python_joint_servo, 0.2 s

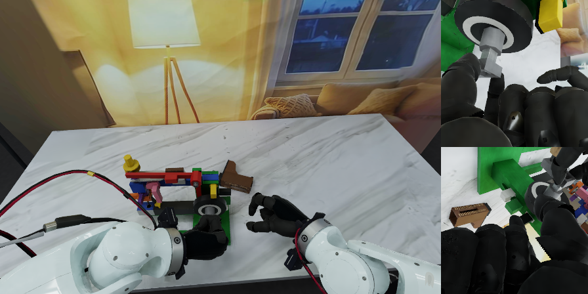R joints -80 -27 34 -125 1 21 -22, 365 -79 182, 17 93 -33, -96 23 17, 25, tips 15 -127 202, 26 -147 198, -1 -111 118, 8 -116 107, 22 -114 97. L joints -110 40 146 -123 149 -32 14, 363 21 160, 71 6 -70, 0 -100 -8, 22, tips -11 140 197, -2 160 189, -10 125 107, -2 127 93, 8 125 80. Camera 77 -4 704, 72 -1 -70, -4 -100 -2
right.servo_j([-1.388, -0.463, 0.601, -2.184, 0.018, 0.366, -0.386])
right.gripper.move(0.025)
right.move_thumb(0.015, -0.127, 0.202)
right.move_index(0.026, -0.147, 0.198)
right.move_middle(-0.001, -0.111, 0.118)
right.move_ring(0.008, -0.116, 0.107)
right.move_little(0.022, -0.114, 0.097)
left.servo_j([-1.912, 0.701, 2.556, -2.154, 2.606, -0.553, 0.238])
left.gripper.move(0.022)
left.move_thumb(-0.011, 0.140, 0.197)
left.move_index(-0.002, 0.160, 0.189)
left.move_middle(-0.010, 0.125, 0.107)
left.move_ring(-0.002, 0.127, 0.093)
left.move_little(0.008, 0.125, 0.080)

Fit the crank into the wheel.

right.gripper.move(0.027)
right.move_thumb(0.015, -0.128, 0.202)
right.move_index(0.026, -0.146, 0.198)
left.servo_j([-1.918, 0.706, 2.553, -2.144, 2.604, -0.553, 0.244])
left.gripper.move(0.000)
left.move_thumb(-0.012, 0.140, 0.197)
